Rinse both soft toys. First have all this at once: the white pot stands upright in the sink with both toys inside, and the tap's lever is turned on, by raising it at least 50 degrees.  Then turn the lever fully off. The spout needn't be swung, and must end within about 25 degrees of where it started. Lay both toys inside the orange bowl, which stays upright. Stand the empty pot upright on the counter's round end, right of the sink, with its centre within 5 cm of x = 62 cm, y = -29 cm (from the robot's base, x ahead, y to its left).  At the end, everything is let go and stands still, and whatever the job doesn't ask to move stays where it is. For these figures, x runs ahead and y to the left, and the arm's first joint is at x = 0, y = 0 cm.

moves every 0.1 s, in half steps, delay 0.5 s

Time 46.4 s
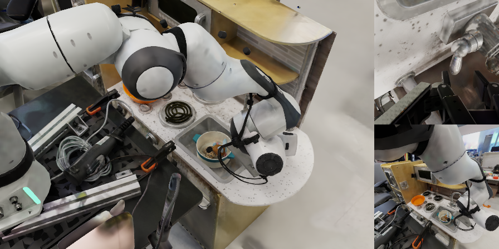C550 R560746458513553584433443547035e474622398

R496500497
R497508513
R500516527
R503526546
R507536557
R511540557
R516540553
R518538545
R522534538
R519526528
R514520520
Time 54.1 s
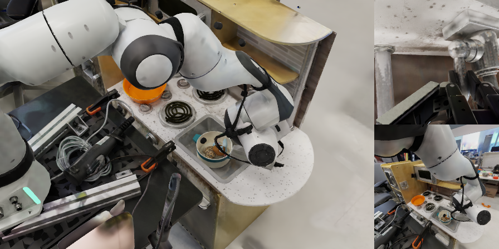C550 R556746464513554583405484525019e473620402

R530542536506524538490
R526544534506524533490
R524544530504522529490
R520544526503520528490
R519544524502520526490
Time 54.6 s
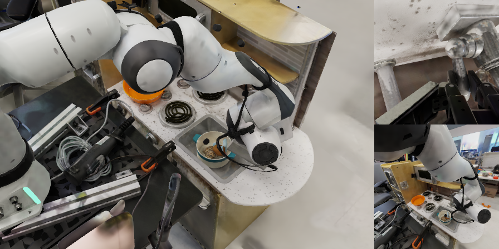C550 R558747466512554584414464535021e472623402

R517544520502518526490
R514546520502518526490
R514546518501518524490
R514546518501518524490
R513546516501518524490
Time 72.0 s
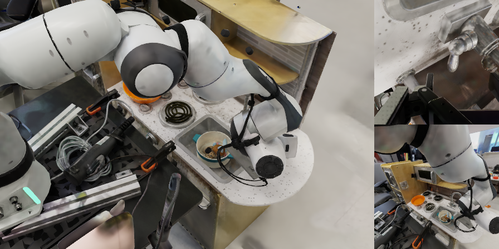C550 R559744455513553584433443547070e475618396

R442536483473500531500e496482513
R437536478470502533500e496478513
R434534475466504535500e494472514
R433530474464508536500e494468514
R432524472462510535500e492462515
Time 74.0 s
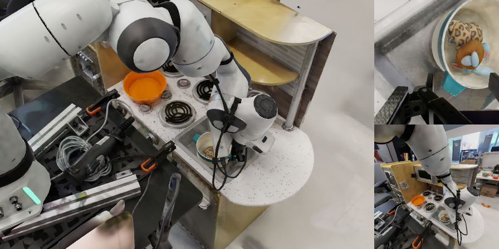C550 R531764441482595526486472595070e470612406

R471464522486514489500e487450509
R470464524490512489500e486452507
R469464527492510488500e488454506
R467466528495508489500e488456504
R465466529497508490500e488458504
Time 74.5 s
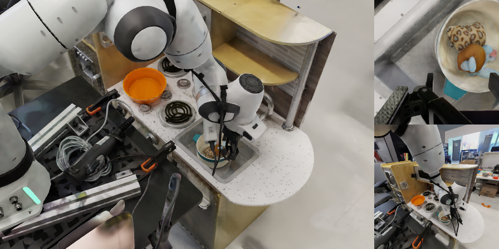C550 R529762442490599509497491600070e468608410

R467468528498506492500e489458501
R468468525499504494500e491460500
R471468522500504496500e493462499
R472470516e492464497
R475472513501500497500e494466496
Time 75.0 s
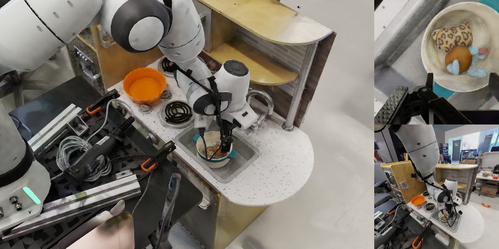C550 R527760447498600503506497600070e466605412

R477476507e495470496
R478478505
R479478504
R479478504
R480478506
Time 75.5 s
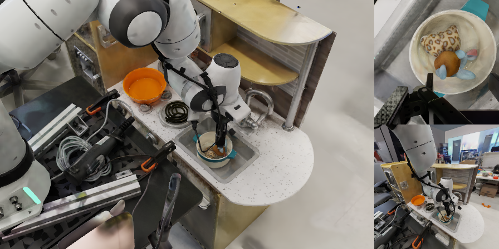C550 R525759451502600501510498599070e465603413

R481480503
R487484500
R492492497
R498498496
hold
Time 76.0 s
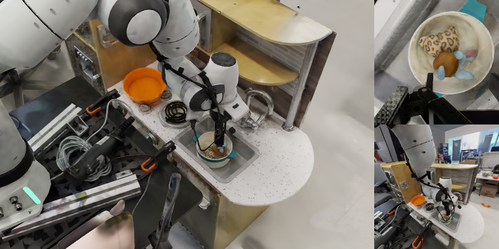C550 R524758451504600501510498599070e465602413

R503506501
R504504500
R504504503
R504504503
R504504503
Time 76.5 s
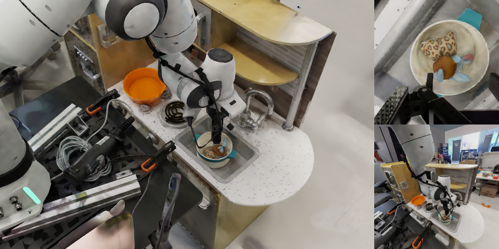C550 R522755451503600502509498600070e464598413

R504504503
R504504503
R504504503
R509524495498496501500
R514544488497490504500
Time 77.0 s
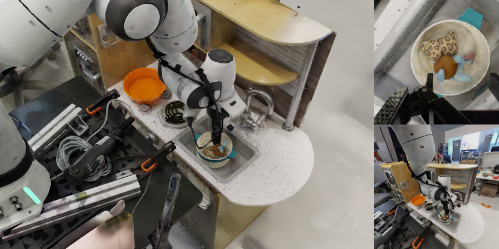C550 R522755451503600502509498600070e465599412

R517568485496488505493
R518586482496486506493
R514588488496488506494
R512584496497490504500
R508572503497492504500
R507560505499494503500
R507540505499494503500
R506524504499494503500
R506514504499494503460
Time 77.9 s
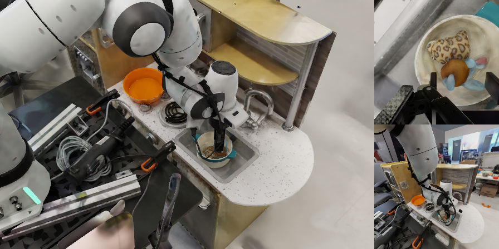C550 R523765448502600501505499600063e467608411

R504508503499494503460
R503506501497494504460
R500506500497494504460
R499506498497496504460
R497508499499498503464
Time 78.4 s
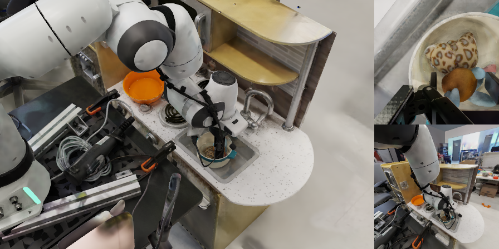C550 R524773448502600501505499600061e468616411

R497506499500500500466
R498504501500500500467
R498502501500500500467
R498502501500500500467
hold
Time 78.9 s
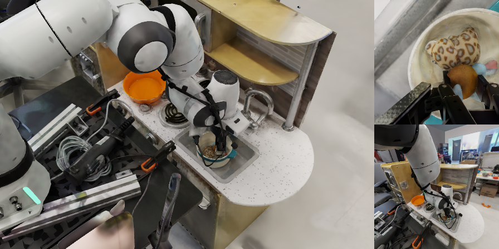C550 R525774449501600500502500600033e468617411

hold
hold
hold
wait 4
R498480501
R498460501
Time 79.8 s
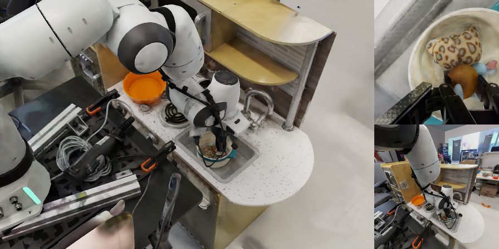C550 R525774449500600500502500600032e468617411

R498428501
R497396499
R494358496
R487330493
R452330511499490503490
R417338531500480504490
R378366555500468504490
R355392567499460503490
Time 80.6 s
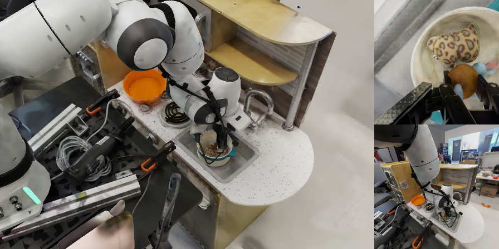C550 R526770450501600501502499600032e467613412

R347410569500456500490
R349420570501454497490
R360426573503454496490
R368430576504454495490
R376440583504456495490
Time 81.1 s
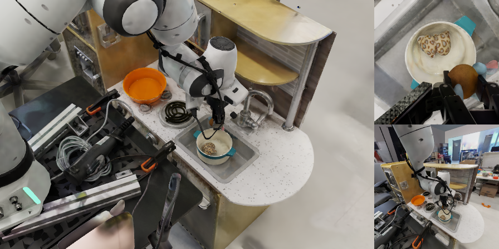C550 R518748460500600503492497600032e462594413

R382448589505458493490
R390460592505462493490
R396468596505464493490
R414474586505468493490
R434476578505472493490
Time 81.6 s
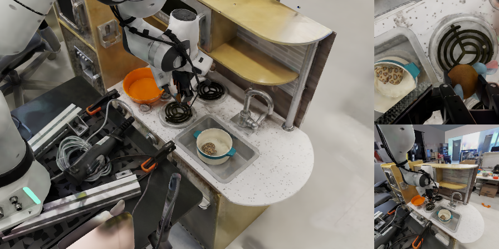C550 R490739479497600504464495593032e452584420

R459482557504480494490
R478488540502486495490
R495490521500492496490
R506490508500494496490
R512490501500496496490
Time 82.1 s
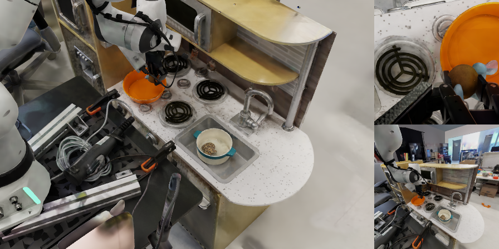C550 R467736499496600507443492582032e442582428

R513488498
R512486496
R512486496
R512486496
R511488495
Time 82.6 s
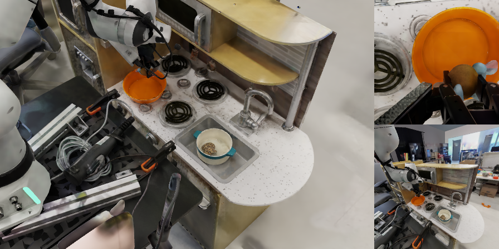C550 R461736506497600508437492578032e439583431

R508488494
R504490494
R499492494
R496494493
R495496494
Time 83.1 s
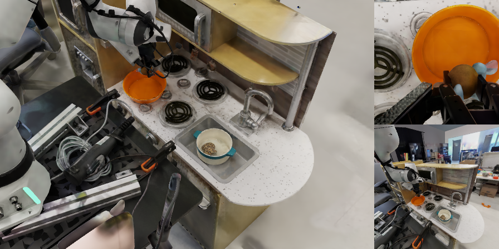C550 R462735506498600508436492576032e439584431

R495498494
R495500496
R496500497
hold
hold
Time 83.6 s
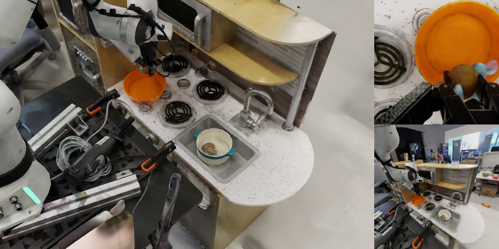C550 R463734506498600508436493576032e440583430

hold
hold
R501518497
R503538492
R503564492
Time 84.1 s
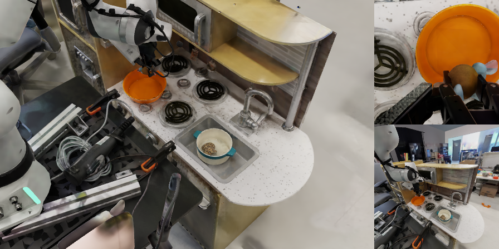C550 R462734505498600508436493577032e439583430

R504586495
R503590505
R505586515
R507576523
R509566527505500497490
R511548526505500497490
R511536526505500497490
R510526524505500497490
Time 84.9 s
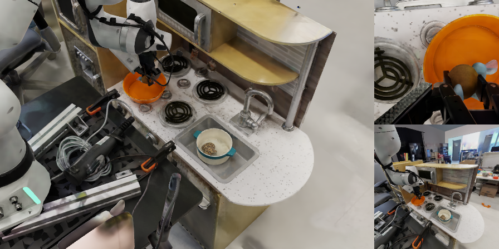C550 R462742501498600505436494577032e440587432

R509522522505500497490
R508522521506500499514
R507522519506500499514
R505520515504500500514
R505516509504500498509
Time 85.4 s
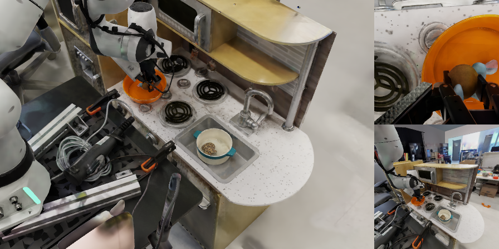C550 R462749501498600505436495577032e441593434

R504510507
R502502504
hold
R500494500
R499494498
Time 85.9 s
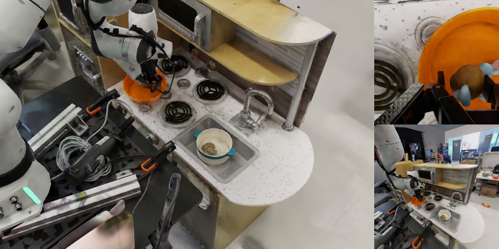C550 R462751503498600507436493577046e441595435

R498494496
R498496496
R498496496
R500496496
R500494496
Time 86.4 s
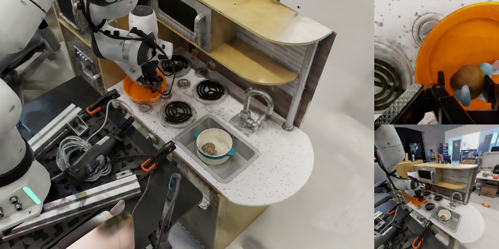C550 R463752504499600508436493577046e441596435

R500494496
R498494496
R498496496
R497496495
R496478493
R495458494
R492426484
R486398473
R513410437496482502507
R541430405496462500507
R574460377493444499513
R593484365493436499508
R598496367496432500513
R597502377497430499507
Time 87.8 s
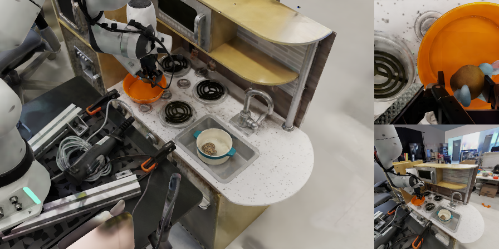C550 R463743504500600509436493576047e441589433

R597512390497428499513
R600520402500428500508
R601540417503438501511
R607562428503448501505
R606584444504456503507
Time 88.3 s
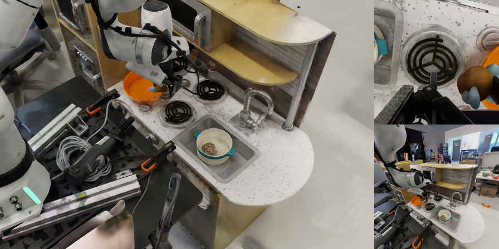C550 R480737481502600504415500552065e449580421

R608600461504462503500
R596600478505468502506
R588594487505472502500
R569576499504478503500
R555560506504482503500
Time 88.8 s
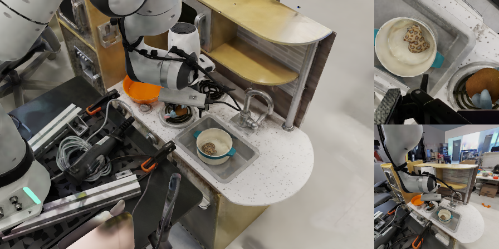C550 R500741458503600500402503518081e461583407

R538540512504488503500
R524526517504490503500
R515518517504494503500
R513516516504494503500
R511514512504494503500
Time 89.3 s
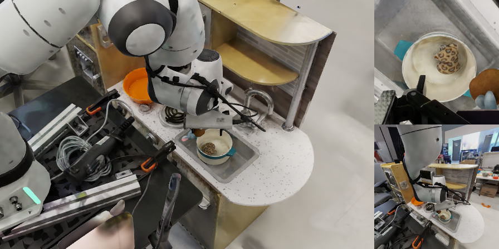C550 R515754449504600501400504502087e470596401

R511516512504494503500
R509514509
R505512506
R504508503
hold
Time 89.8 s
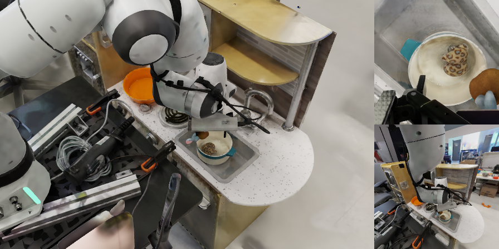C550 R517756449504600501400504499087e471600400

hold
R498496501
R497496499
R497496499
R499496498
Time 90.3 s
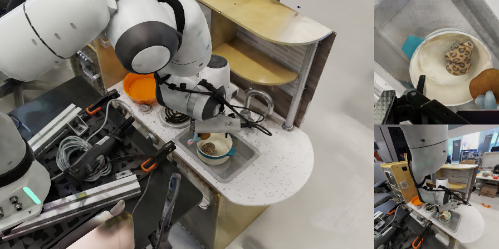C550 R519758450503600503400503497087e472602399

R499496498
R499496498
R499496498
R499496498
R499488498498502501487
R499480498498502501487
R499470498500500500475
R497464499500502500484
R494460496500502500471
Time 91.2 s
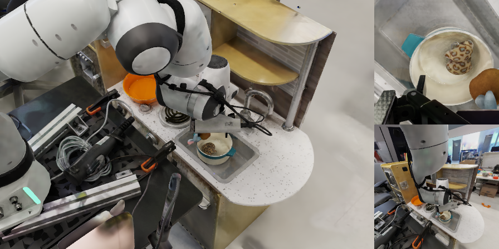C550 R519758451503600503400503497087e473603399

R490458494499502503480
R486458494499502503473
R486458494499502503483
R479454495501508502471
R476450497502512504479
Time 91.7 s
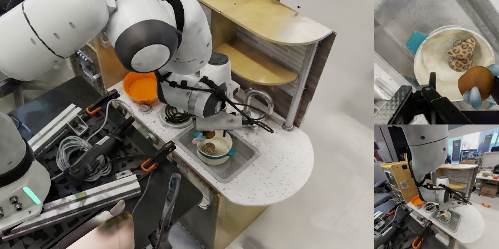C550 R520756451503600503400503496060e472601398

R461444507502524504468
R447436516503536505468
R423440535503548505468
R404444553503556505490
R382450573502564504490
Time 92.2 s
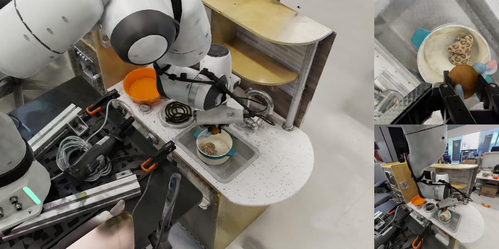C550 R520750452504600502400504496032e471596398

R371454586502568504490
R370460593503572501490
R375462593503574501490
R383468596504570498490
R391474598504566498490
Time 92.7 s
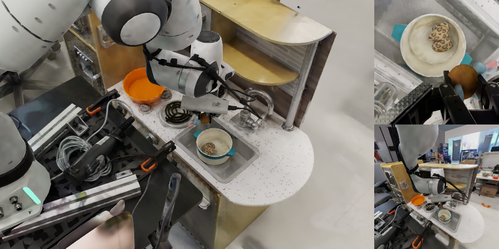C550 R510742458501600503402501518032e466587401

R402482599504560498490
R411488599504556498490
R431494589504548498490
R447496581502542499490
R468500561501534497490
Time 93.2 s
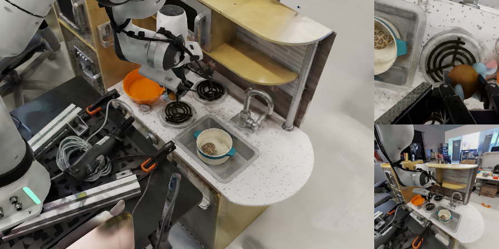C550 R484736479499600503417497555032e453581416

R482506545499528498490
R499510525499520498490
R507512514499514498490
R513514507499512498490
R513514503499510498490
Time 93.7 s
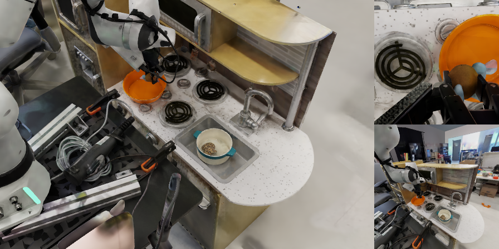C550 R465734497499600505435496576032e441580427

R511514503499508498490
R509512504499508498490
R505510506500506500490
R503508505
R502504504
